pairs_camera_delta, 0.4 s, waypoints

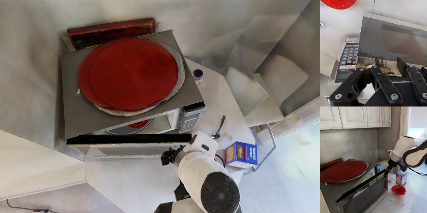R 59 156 632, -13 2 99, -96 26 -13, 39. Camera 923, 0 -45 -89

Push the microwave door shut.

position x=+7 y=-60 z=+38 rotation rx=+3.5 ry=-1.1 rz=+0.1 grip=+1
